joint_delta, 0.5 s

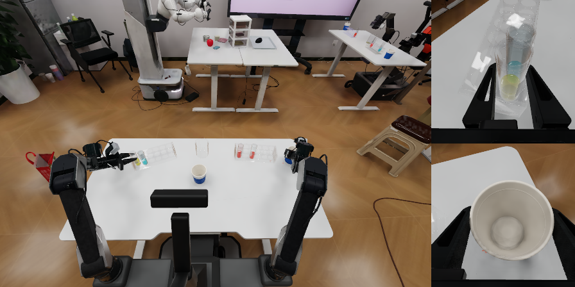R joints -21 125 -68 -30 1 0, 513 -530 87, 81 -29 -51, -34 -94 0, 76. L joints 20 128 -73 -5 -67 50, 467 340 99, 53 -77 -34, -82 -57 0, 29. Camera -120 -69 856, 67 -2 -74, -1 -100 2

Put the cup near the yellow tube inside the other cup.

R499465452578502500497 L499512517471504497496
